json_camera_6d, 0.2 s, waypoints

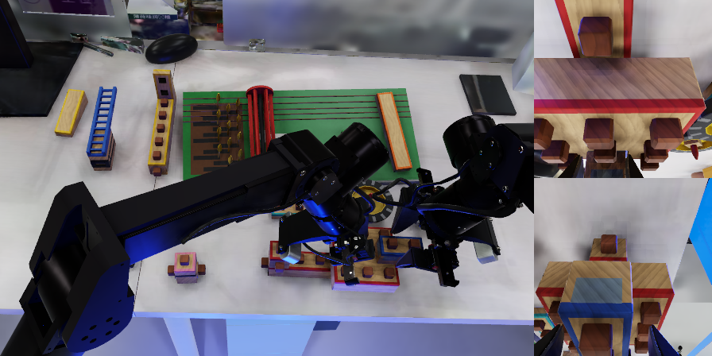R 193 100 679, -40 52 76, -2 82 -57, 51. L 142 102 689, 45 52 72, 2 -82 58, 25. Camera 700, 5 -57 -82
{"right": {"position": [0.193, 0.100, 0.679], "rotation": [0.917, 0.245, 0.316, -0.021, 0.819, -0.574], "gripper": 0.051}, "left": {"position": [0.142, 0.102, 0.689], "rotation": [-0.890, 0.245, 0.383, 0.024, -0.816, 0.577], "gripper": 0.025}}

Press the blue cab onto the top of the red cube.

{"right": {"position": [0.190, 0.102, 0.687], "rotation": [0.916, 0.247, 0.317, -0.022, 0.818, -0.574], "gripper": 0.052}, "left": {"position": [0.144, 0.105, 0.693], "rotation": [-0.891, 0.243, 0.384, 0.024, -0.818, 0.574], "gripper": 0.025}}
